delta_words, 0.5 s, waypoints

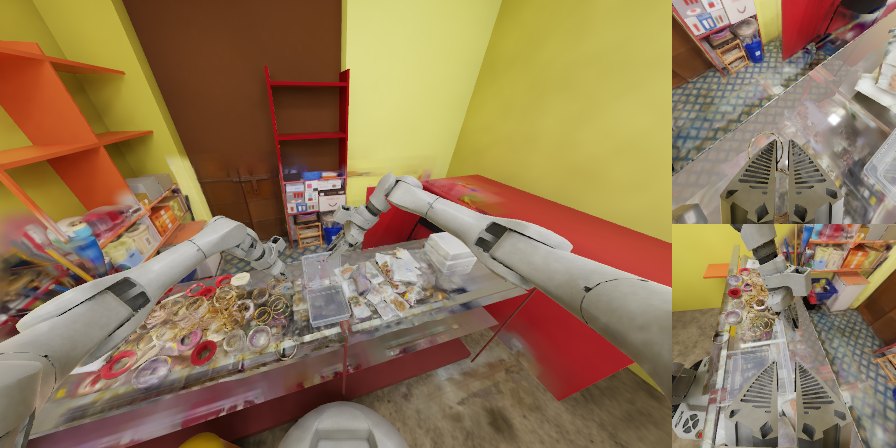R -25 496 551, -59 81 1, -6 -5 100, 31. L -225 651 583, 19 90 40, 90 0 -44, 20. Base. Camera 671, 0 54 84, 100 0 0

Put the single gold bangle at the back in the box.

R close 1 L right 2 down 2 near 1 close 6 B500500500
